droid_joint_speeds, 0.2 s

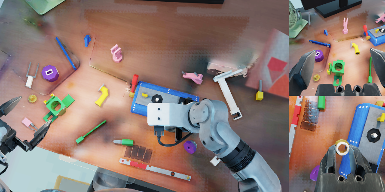R joints -49 -33 46 -11 -1 45 75, 243 -14 84, -10 48 -87, 97 24 2, 20. L joints 19 24 72 -37 -16 48 -84, 173 280 178, 89 -35 -28, -37 -93 0, 84. Camera 97 3 961, 22 6 -97, 26 -96 0

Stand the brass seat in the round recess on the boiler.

[-0.52, 0.83, -0.02, 1.36, -0.06, 0.11, -0.34, 1.00, 0.00, 0.00, 0.00, 0.00, 0.00, 0.00, 0.00, 0.00]
